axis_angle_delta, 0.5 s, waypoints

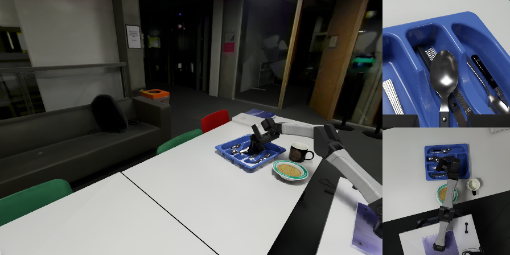R 605 -199 30, 67 41 -61, 68 -66 31, 9. Camera 184 795 620, 62 -68 -39, -74 -68 1

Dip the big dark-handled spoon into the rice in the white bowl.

position: -0.2 -0.1 -0.4; rotation: -0.27 0.71 -0.65 0.7; gripper: 0.0
